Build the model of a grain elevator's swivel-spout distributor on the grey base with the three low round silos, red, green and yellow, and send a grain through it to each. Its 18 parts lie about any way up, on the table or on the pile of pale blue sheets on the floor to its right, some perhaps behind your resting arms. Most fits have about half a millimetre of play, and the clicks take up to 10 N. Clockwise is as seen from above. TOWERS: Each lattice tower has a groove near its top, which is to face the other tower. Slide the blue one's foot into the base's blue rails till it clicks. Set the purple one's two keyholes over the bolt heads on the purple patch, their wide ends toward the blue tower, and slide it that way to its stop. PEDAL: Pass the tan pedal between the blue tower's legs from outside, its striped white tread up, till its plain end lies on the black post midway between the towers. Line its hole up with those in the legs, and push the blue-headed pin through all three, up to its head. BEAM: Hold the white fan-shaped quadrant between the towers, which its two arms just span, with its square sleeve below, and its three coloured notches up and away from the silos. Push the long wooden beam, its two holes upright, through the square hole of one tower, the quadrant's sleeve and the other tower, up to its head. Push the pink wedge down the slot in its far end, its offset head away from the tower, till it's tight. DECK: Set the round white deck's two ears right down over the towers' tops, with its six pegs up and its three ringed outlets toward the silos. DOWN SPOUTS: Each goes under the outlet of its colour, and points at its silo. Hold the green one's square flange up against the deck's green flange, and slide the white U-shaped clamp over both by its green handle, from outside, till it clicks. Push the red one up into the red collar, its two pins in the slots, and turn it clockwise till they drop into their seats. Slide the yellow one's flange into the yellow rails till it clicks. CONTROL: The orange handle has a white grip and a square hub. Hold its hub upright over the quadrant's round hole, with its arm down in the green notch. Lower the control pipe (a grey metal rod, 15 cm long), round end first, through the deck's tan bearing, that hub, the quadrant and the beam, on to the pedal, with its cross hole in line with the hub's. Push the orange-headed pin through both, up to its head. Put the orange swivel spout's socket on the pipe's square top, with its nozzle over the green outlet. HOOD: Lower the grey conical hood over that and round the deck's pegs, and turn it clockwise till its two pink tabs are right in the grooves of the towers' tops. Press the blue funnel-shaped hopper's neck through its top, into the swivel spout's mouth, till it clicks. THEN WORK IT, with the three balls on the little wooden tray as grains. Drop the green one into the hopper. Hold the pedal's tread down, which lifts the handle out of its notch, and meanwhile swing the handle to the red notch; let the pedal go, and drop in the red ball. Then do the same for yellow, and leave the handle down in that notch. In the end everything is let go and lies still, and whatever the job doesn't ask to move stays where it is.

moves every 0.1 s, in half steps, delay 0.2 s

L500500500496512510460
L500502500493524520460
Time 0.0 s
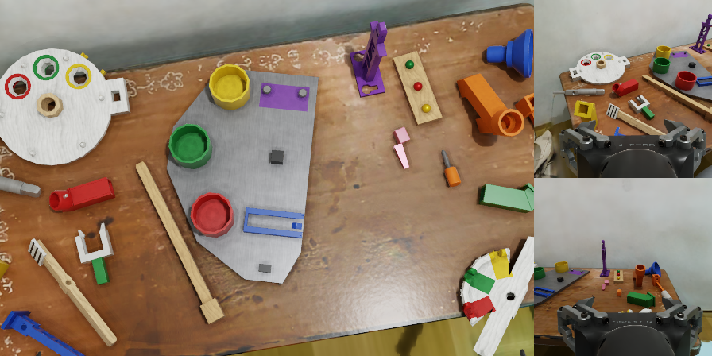C577 R576684249474527593596503526102e562640099 L418688248524559577596497473102e432652106

L500502498491528524460e388460505
L500502498491528524465e388454509
L500502498489530527476
L500502498489530527487
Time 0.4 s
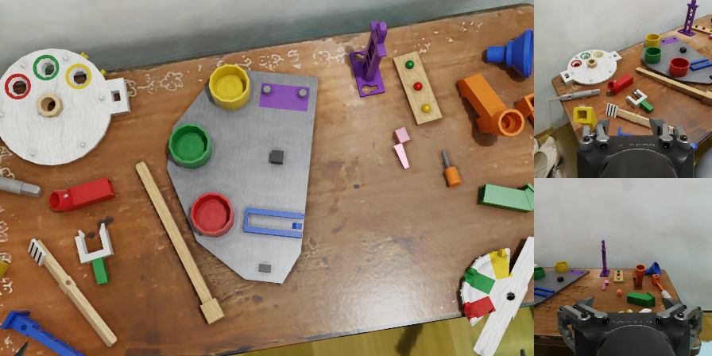C577 R576684249474527593596503526102e562640099 L418688248527566571591508458056e418647107

L500500500491528524500
L500502500491528524500
L500502500491530524500
L500502500491530524500
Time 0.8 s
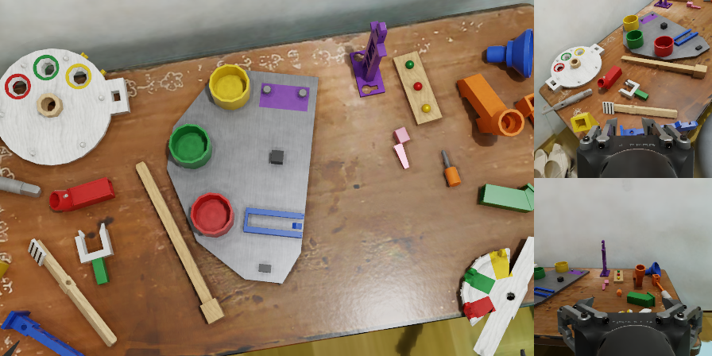C577 R576684249474527593596503526102e562640099 L419688248527575560577520440038e399640113

L498502500491528526500e420446548
L498502500491528526500e424444554
L500504500491530524500
L500504500489530525500
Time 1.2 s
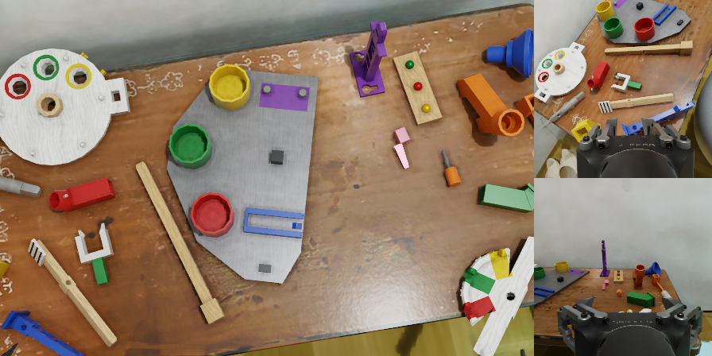C577 R576684249474527593596503526102e562640099 L419688249524583550559528424038e384631122

L496504502491528524500
L498504502491528524500
L498506500489528525500
L498508498489528527500
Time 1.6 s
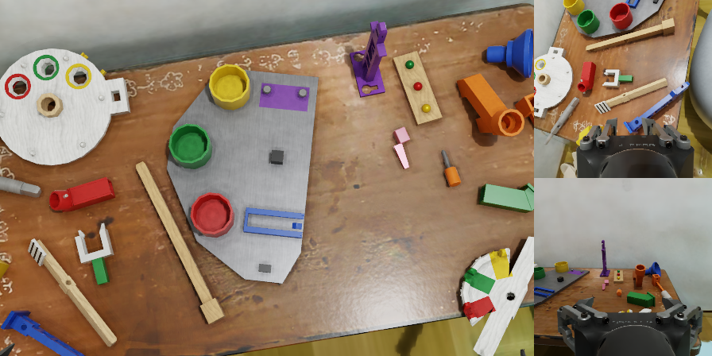C577 R576684249474527593596503526102e562640099 L418689249518590540536532412038e371621134

L498508498491528524500
L502508498491530524500
L500508498489530525500
L500510498489530525500
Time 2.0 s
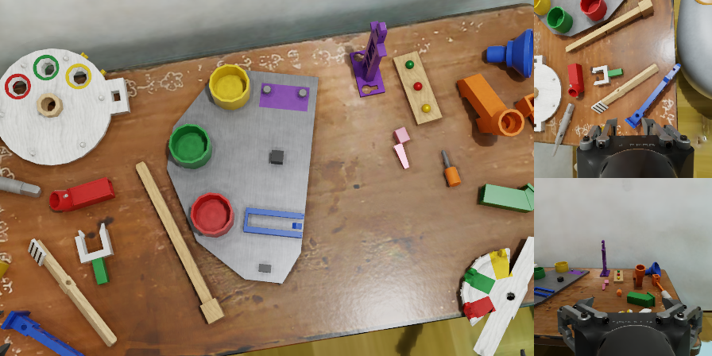C577 R576684249474527593596503526102e562640099 L418690249509594532512530406038e363611149

L498510500489528525500
L500510498489528525500
L496510498491528526500
L496512496491528524500
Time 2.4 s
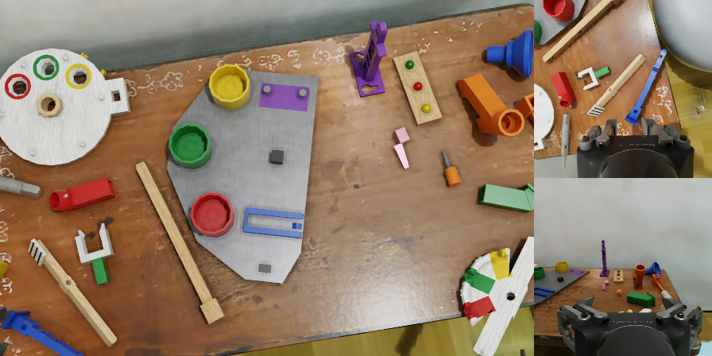C577 R576684249474527593596503526102e562640099 L418691250498597524487524404038e359600166

L500514496489528525500
L500514496489530525500e517448597
L498514498489528525500
L496512498489528525500
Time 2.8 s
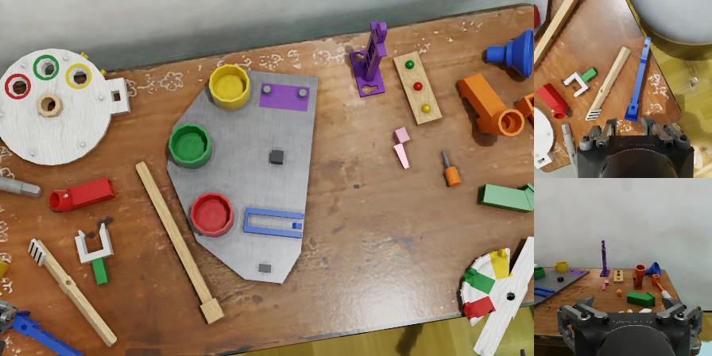C577 R576684249474527593596503526102e562640099 L418693250485597520465514408038e360590184

L496508498495518516500
L498506496496506506500
L498504494
Le498508498
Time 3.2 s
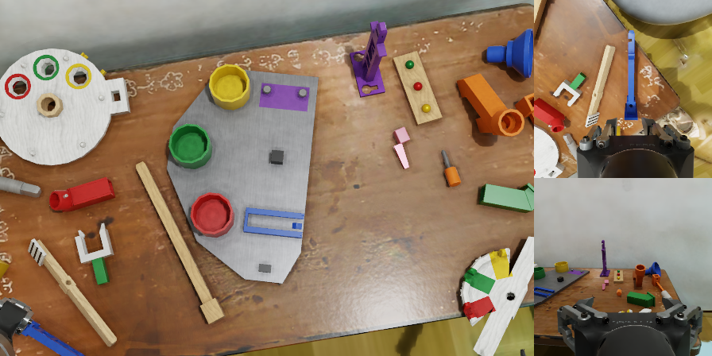C577 R576684249474527593596503526102e562640099 L418695250475595519450504414038e364583198

hold
hold
hold
hold
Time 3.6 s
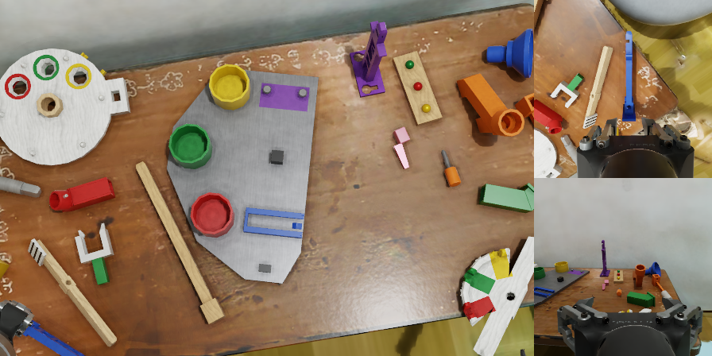C577 R576684249474527593596503526102e562640099 L417695249475595518450503414038e364583199

L510526496498498502500
L518548491
L517548489494500502500
L514542489
L512534495e490584490
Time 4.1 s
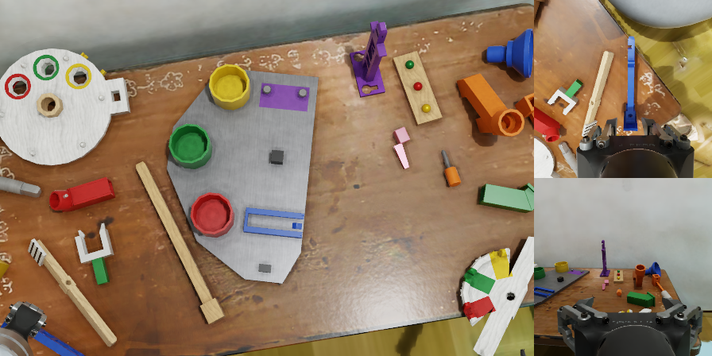C577 R576684249474527593596503526102e562640099 L420701249474595517450502413038e366585205

L511532487
L512524491
L508520496
L506516496
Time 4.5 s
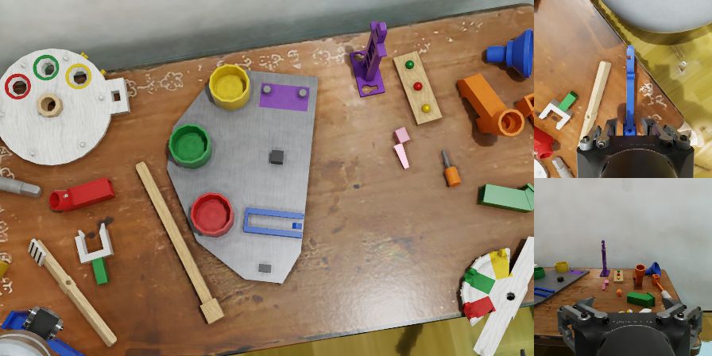C577 R576684249474527593596503526102e562640099 L422707247473595516450500413038e365597205

L504514496
L504512496
L504512498
L504512498
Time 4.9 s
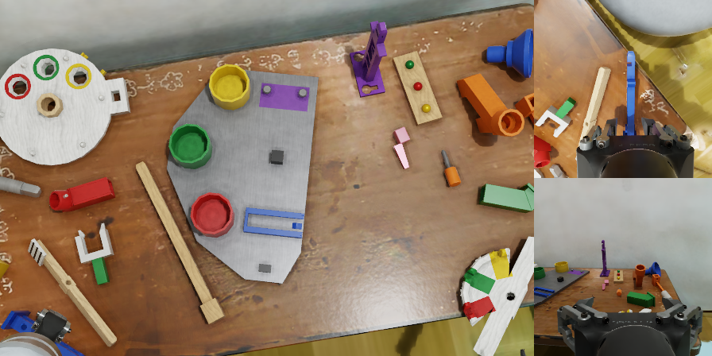C577 R576684249474527593596503526102e562640099 L423710247473595516450500413038e365603204

L504510498
L504506498500500500462
L502502500500500500462
L502500500500500500473
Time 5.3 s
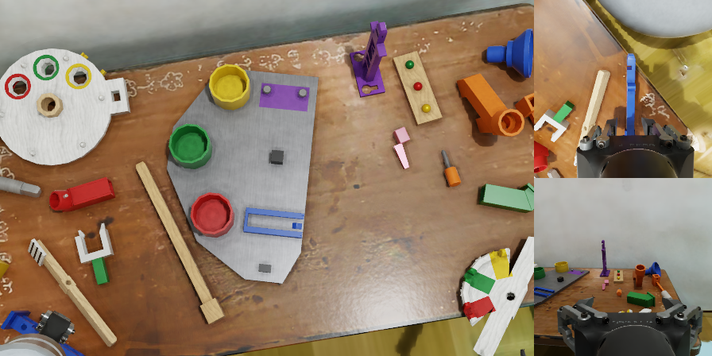C577 R576684249474527593596503526102e562640099 L423712246473595515450500413033e365606204

L502500500500500500491
L502500500502500500491
L502500500502500500491
hold
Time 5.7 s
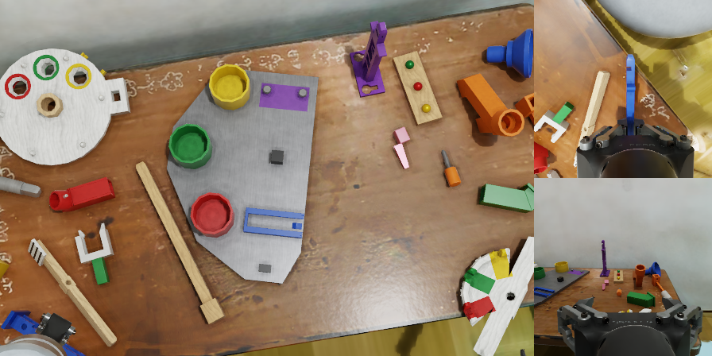C577 R576684249474527593596503526102e562640099 L423712246473595516450500413010e365606204

hold
hold
hold
R477504519502490496460 L500480500
R454508538502480490460 L500462500
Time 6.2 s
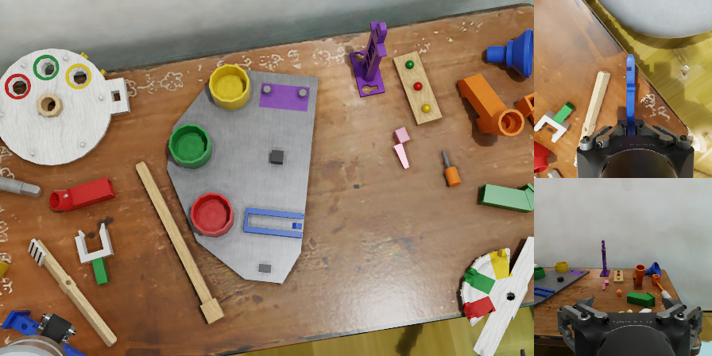C577 R576684249474527593596503526102e564641099 L423712246473595516450501413010e365606203

R440506551504476490460e586518536 L502450504
R462502534502486494460e569502523 L502468504e500464506
R459508530500484494460 L507476516497498488491e496460492
R450510538502478490460 L507476524493496480491
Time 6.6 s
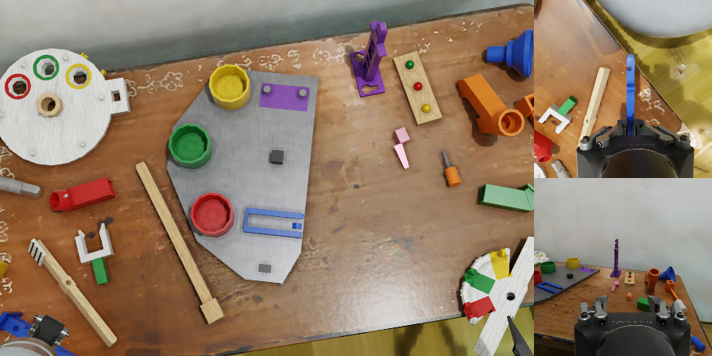C577 R569685256465528590593497537055e572644104 L423706246473595516451500413010e364604201

R442506547503474488466 L502470538495494478491
R442508547504474490479 L518468533497494476491
R442510549504474490494 L527466527497494476491e495476482
R446512547504476490500 L531466521495494478491e498476490
